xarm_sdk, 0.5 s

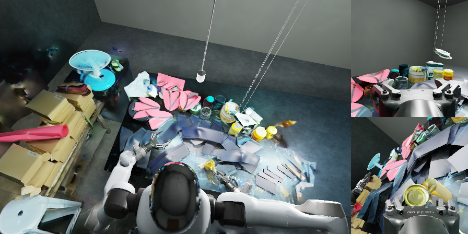R 263 -233 148, 70 58 -42, 14 -69 -72, 65. L 455 90 210, 65 -76 -3, -75 -65 8, 96. Camera -81 1 1346, 52 4 -86, 9 -100 1
right.set_servo_cartesian([262.9, -232.6, 147.6, -120.6, -33.8, -32.1])
right.set_gripper_position(545)
left.set_servo_cartesian([454.6, 89.8, 210.4, 113.7, -85.2, 17.2])
left.set_gripper_position(798)

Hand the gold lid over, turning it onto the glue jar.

right.set_servo_cartesian([283.7, -218.4, 174.3, -99.8, -21.9, -43.2])
right.set_gripper_position(424)
left.set_servo_cartesian([416.3, 32.7, 210.8, 51.3, -84.5, 62.7])
left.set_gripper_position(787)
